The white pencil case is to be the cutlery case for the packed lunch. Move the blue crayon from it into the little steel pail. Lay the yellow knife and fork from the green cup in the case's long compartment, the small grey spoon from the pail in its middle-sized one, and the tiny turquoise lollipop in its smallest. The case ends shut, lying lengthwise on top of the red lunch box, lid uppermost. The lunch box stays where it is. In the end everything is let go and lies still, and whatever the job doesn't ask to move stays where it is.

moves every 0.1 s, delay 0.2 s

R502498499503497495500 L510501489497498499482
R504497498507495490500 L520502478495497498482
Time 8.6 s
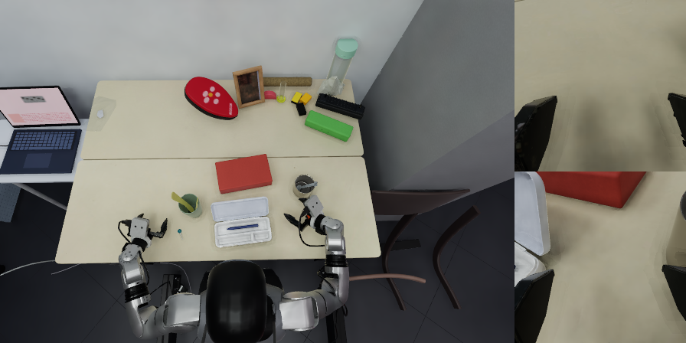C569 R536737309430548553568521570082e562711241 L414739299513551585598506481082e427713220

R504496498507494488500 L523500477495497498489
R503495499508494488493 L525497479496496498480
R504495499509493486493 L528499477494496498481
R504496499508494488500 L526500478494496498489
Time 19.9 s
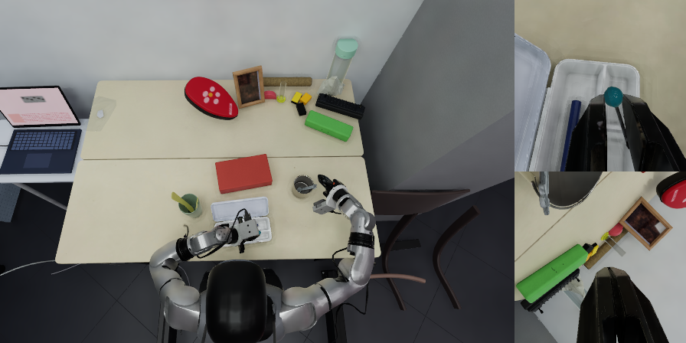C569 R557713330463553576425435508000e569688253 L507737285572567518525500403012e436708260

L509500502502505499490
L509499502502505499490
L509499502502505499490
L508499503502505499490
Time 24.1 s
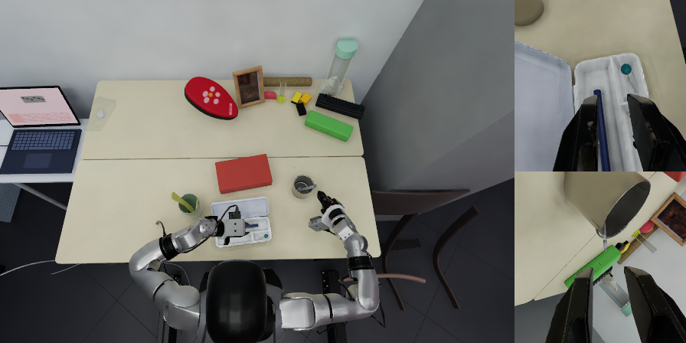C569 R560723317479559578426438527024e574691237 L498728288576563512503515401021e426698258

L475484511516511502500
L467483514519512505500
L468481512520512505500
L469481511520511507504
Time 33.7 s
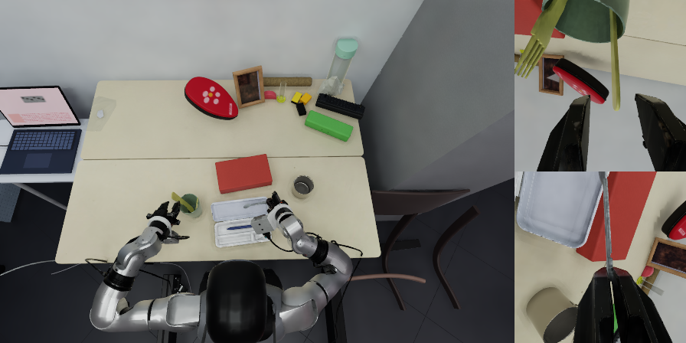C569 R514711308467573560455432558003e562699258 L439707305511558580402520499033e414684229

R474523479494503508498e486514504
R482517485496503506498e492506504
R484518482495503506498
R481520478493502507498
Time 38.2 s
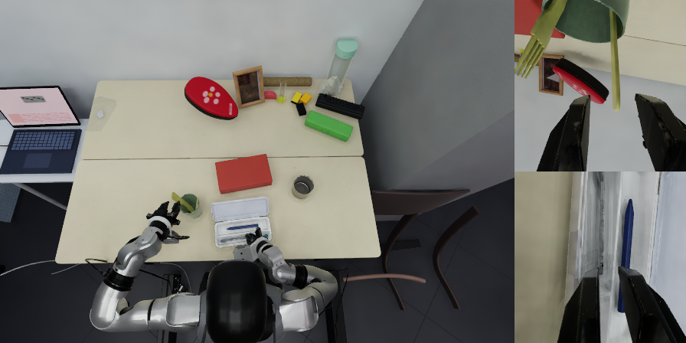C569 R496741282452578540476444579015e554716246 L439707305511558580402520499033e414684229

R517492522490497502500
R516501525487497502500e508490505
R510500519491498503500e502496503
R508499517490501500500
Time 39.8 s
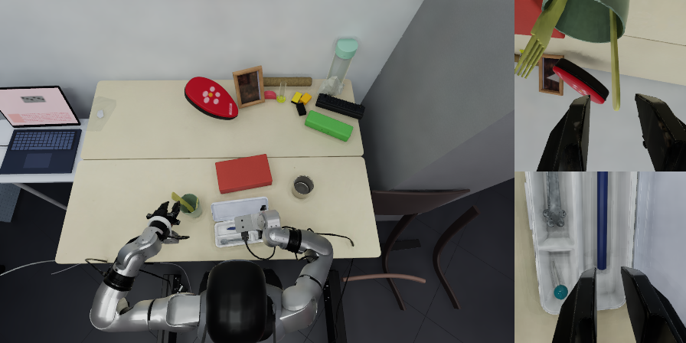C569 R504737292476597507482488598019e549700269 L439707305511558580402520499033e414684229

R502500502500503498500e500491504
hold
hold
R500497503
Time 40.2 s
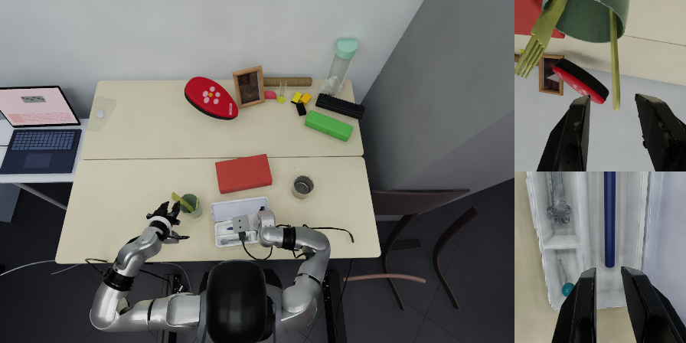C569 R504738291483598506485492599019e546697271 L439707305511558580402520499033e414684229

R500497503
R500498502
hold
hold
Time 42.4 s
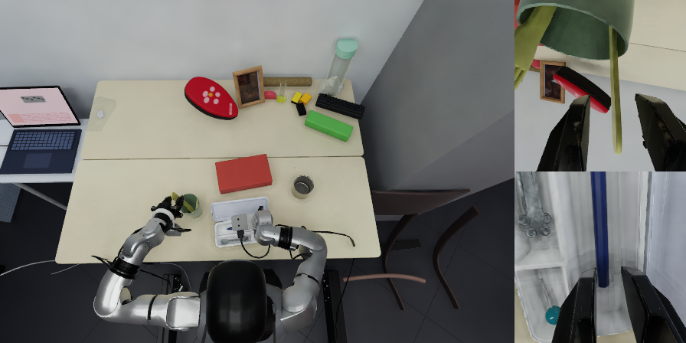C569 R503745294483598507488491599019e545700271 L440714311514559579402520502033e415685235

R499502497499499500493
R499502497499499500493
R500502497499499500493
R499502497
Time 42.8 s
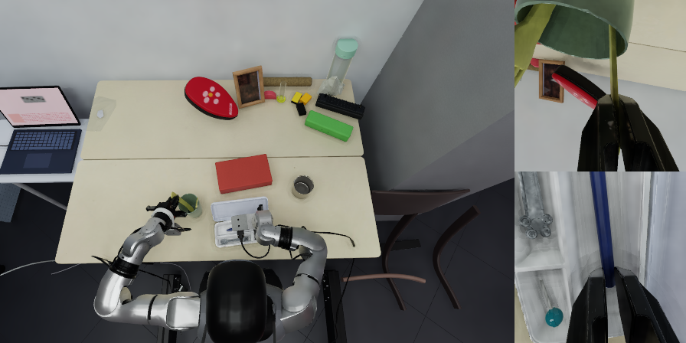C569 R503746294482598507487491599008e545700270 L439714312514559580402521502003e415686235

R499502497
R500502498
R500502498
R500502498
R500502498
R500502498
R500502498
R500502498
R500502498
R500502498
R500502498
R500502498
R500496498 L500495501500502501498
R500491498 L501489502500504500498
R505476500501500497493 L500471507500509500498
R509463506504500494493 L499455511501512500498
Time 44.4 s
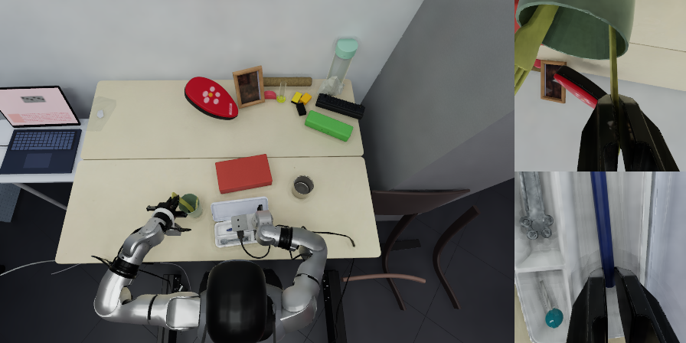C569 R503746293482598506486491599008e545699271 L440714311516559579402521504003e415685235

R517464508505499490493 L498452511500513500498
R522474508505498487493 L497461507497513499498
R522483508504498488493 L495473504496510500498
R524484509506498486493e503468504 L496477508496507498498
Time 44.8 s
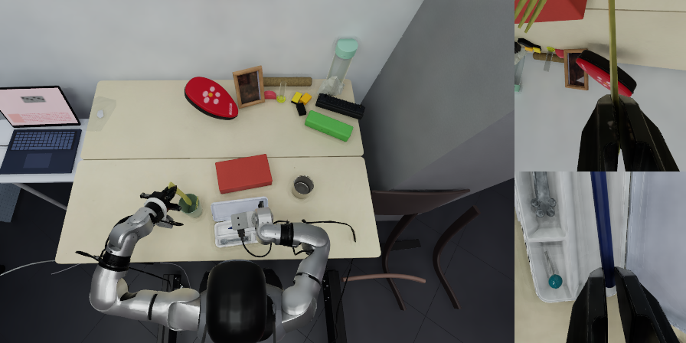C569 R505736295488599509483489598008e545693274 L441700315526557578404519518003e415678239

R526482511508497485493e503465503 L501476511496507496498
R523486508505498487493 L502480511497505496498
R527487507505499486493 L505497512495498491498
R531483510508498484493 L512508515494493485498
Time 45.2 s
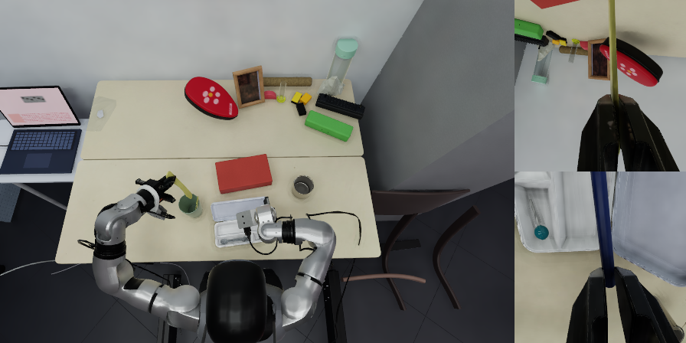C569 R514729298506598517476485596008e547681276 L444686319541556572409524533003e418676249

R537477512510498482493 L522508510494492480498
R538478512510497481493 L521504503495492479498
R527484509507498487493 L515499499497494485498
R526485512507499487493e502478494 L516496497498495486498
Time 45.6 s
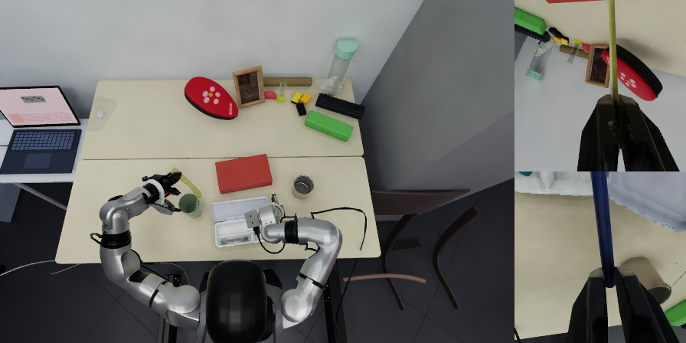C569 R524724301523594525470482594008e548673275 L447691322544557570411540524003e420678254

R529482516508499487493e501477493 L516498495496494486498
R529482514507500488493 L515500494496495486498
R530485517506502488493 L515497494496495487498
R528483523506502487493 L514498494495494487498e496500491
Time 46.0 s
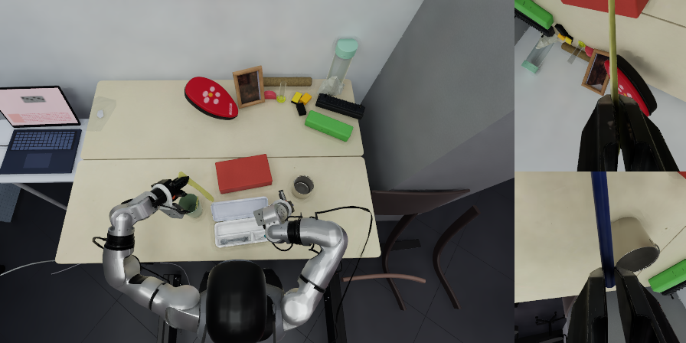C569 R533718305537587534464480591008e549665273 L452695320548555568418555514003e419682252

R528480528508502487493 L513498494494494487498
R529479529507502487493 L514502493493493488498
R529477531507503487493 L515505493492493488498
R530475533507503487493 L516506492492493488498
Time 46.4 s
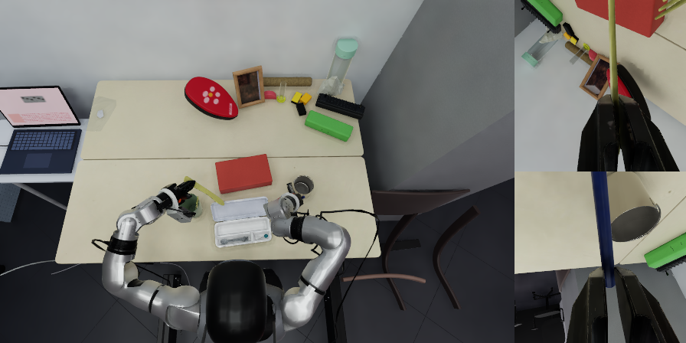C569 R541715310547580537462480590008e549662272 L456696318551553568424565506003e418683249

R530477534507503488493 L516505493493492488498
R531479534507502488493 L517506492493491489498
R530481535508502489493 L517505492493491489498
R521486523506502493493 L518510490491490488498
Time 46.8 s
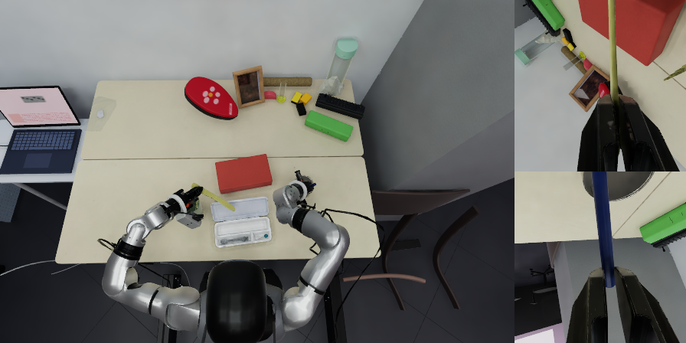C569 R551709321560569540461481590008e548661272 L463702314553554565434575491003e417686246

R512488513505501496493 L520515487489488487498
R506490506504501498493 L519521485487486486498
R504491505503501499493 L518524484487485487498
R504491504503501499493 L514528484486485488498
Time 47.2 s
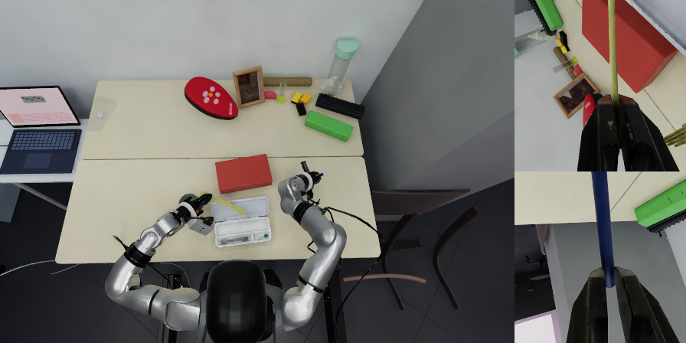C569 R556707327565564542460481590008e547663273 L469707309553555565448581475003e417691244

R503492504503501499493 L511529484487484489498
R502493503503501499493 L508531484487484489498
R502494502 L507530483488484489498
R501496501 L506528483489485490498
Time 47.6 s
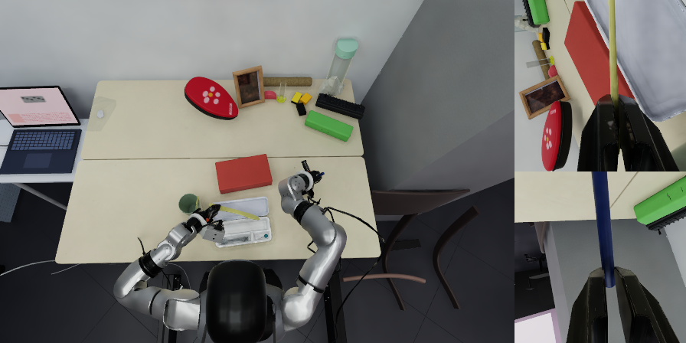C569 R557707328565563543460481590008e547662273 L475718303551557564468582452003e419699242

R500498501 L506524484490487492498
L505519487492490494498
L504515489494492496498e509516489
L503513490496494497498e509514489
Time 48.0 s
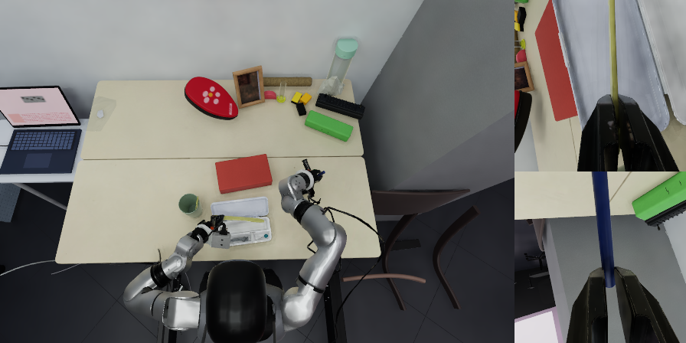C569 R557705328566562543461479590008e547662273 L477727298548560564486577438003e422706238

L503511492497495497498
L502508494498497498498
L504506495498498498498
L503507495498498498498
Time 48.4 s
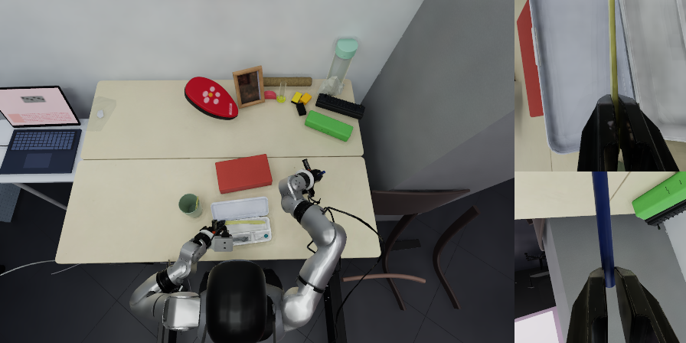C569 R557705329566561543461479590008e546662273 L478733294545562564497573432003e426712234

L503507494498497498498
L503508494497497498498
L503505495498498499498
L503502497e505505495
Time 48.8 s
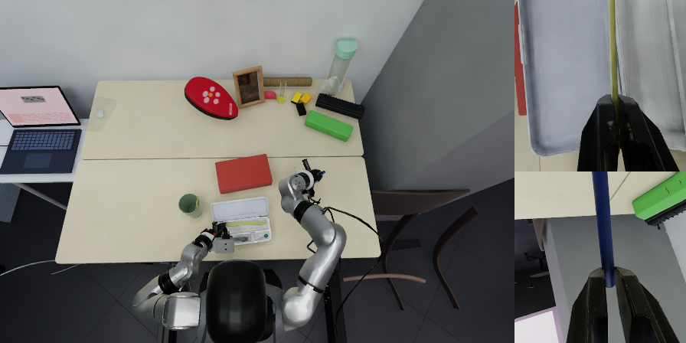C569 R557705329566561543461479590008e546662273 L478735293544563564501571430003e427713233

L502501498e504504496
L502499499
hold
L501499499
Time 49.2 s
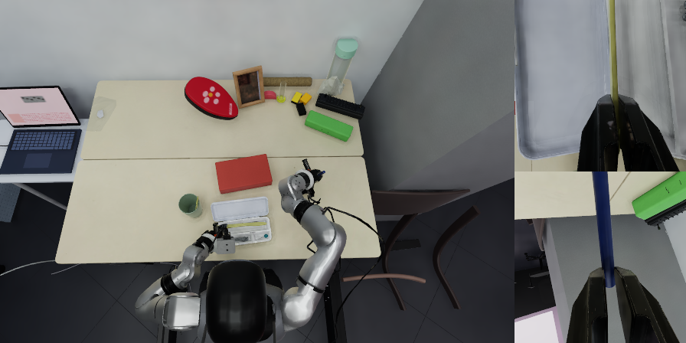C569 R557705329566561543461479590008e546662273 L479737292544563564503570428003e428715232

L502499499
L502499499
L502499499
hold
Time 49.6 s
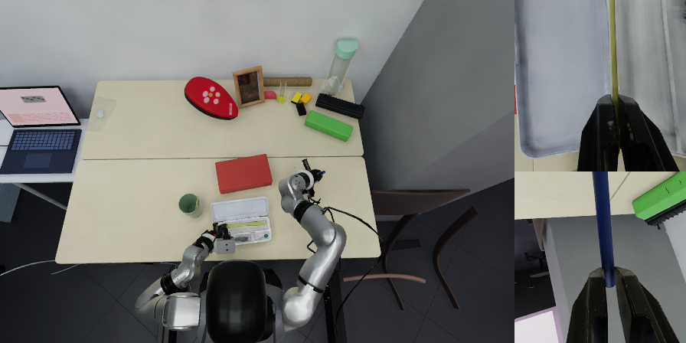C569 R557705329566561543461479590008e546662273 L479736292544563564502570429003e428715232

hold
hold
hold
R501513500 L500506500
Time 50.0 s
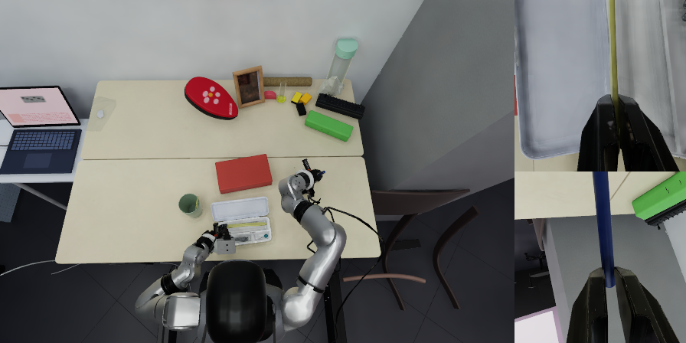C569 R557705329566561543461479590008e546663273 L479736292544563564502570429003e428715232

R501526500 L500512501501500499498
R501534500 L500515501
R501533501 L501515500
R501528501 L501512500
R501524501 L501512500
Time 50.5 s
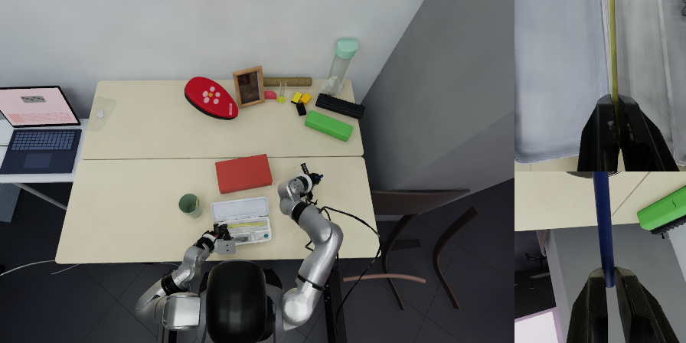C569 R557714328566562543461480590008e546667275 L479739293544562565503571430003e428715230

R501517501 L501510499500500500498
R501513501 L501508499
R501507501501501500514 L500505499500500500514
R501504500500501500513 L499503500500500500512
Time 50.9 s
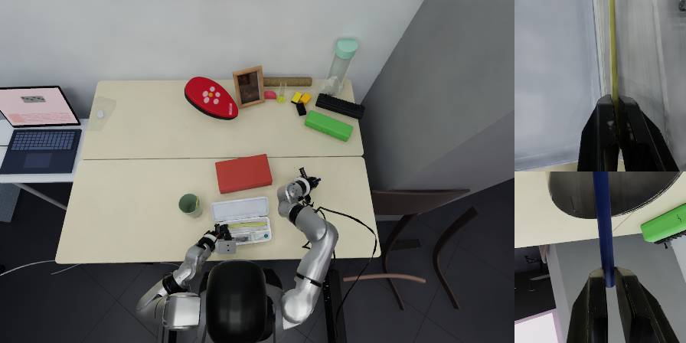C569 R557722328566561543461479590008e545673276 L479742293544562565503572430003e429716230

R501502499500501500510 L499502499500500500508
R501502498 L499502499
R501502498 L499502499
R501503498
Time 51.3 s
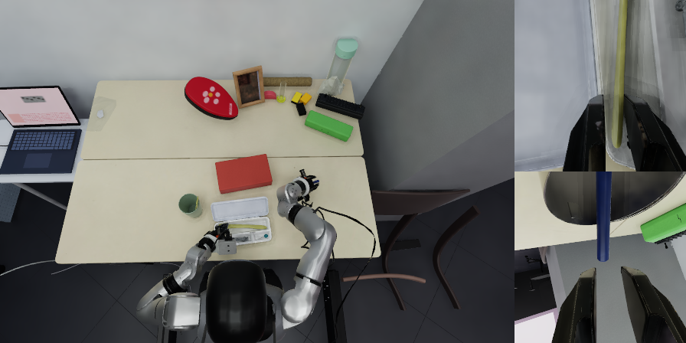C569 R557723329566561544461478590019e544675277 L479743293544561565502572431014e429716229

R497499496 L496497495
R493495494 L493493491
R485487490 L492481491500501500500
R480481487500500501500 L492471493501502501500
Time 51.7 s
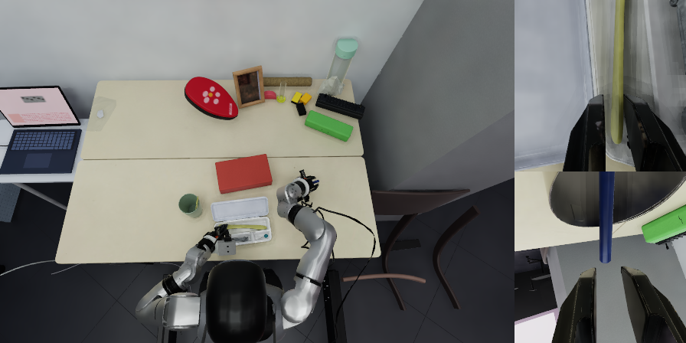C569 R557723328566561543461479590019e544674277 L478743292544562565502571430014e428715229

R480486487500502509500 L492473503503505507500e493492507
R483495488500503516500 L492479512504509512500e495493517
R486501490500505521500 L492484517506511517500
R485503494501504523500 L490488514505511519500
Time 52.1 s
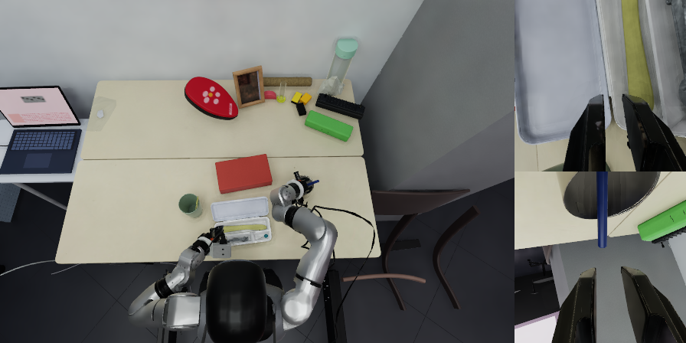C569 R551719324563565542464477590019e544670276 L476736290544564564496572431014e425711229

R486505496501504523505 L490491510505510520505
R486505496501504523505 L491492507504510520505
R486504497501503523500 L491492506505509520500
R486504497501503524500 L491492506505509520500
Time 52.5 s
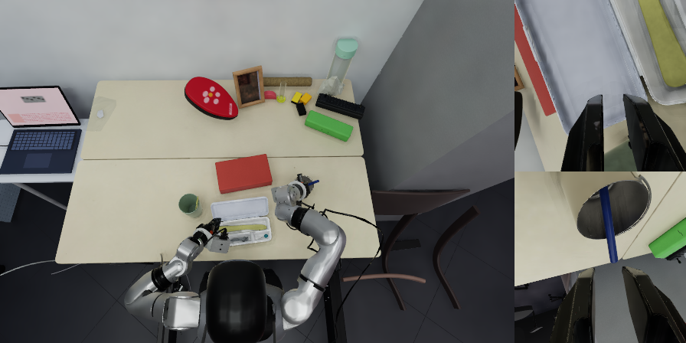C569 R548720321548579538477470593022e549669273 L473731295538568562470573438016e423707237

R486503498501503524500 L491491506505510519500
R485502498501503524500 L491490505505510520500
R486501498501503524505 L490490505505510520505e498489510
R486500498501503524505 L489490505505510520505e498490509
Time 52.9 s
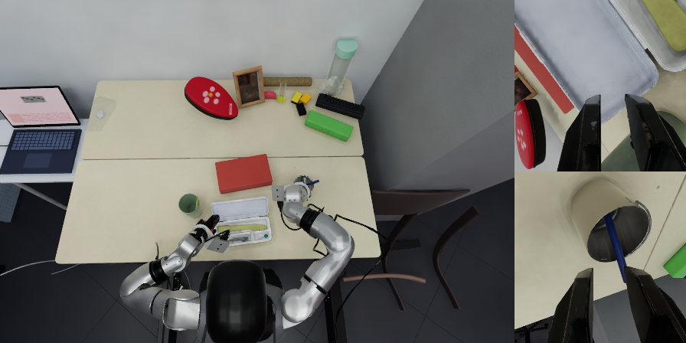C569 R545722319528590535492466594023e555671270 L471727297530573562446566448018e421702242

R486499498502502524500 L488488506506510520500
R486498499502502524500 L487486507507509520500
R487497499502503524500 L488486506506509520500
R486496499502503524500 L488487504505509520500
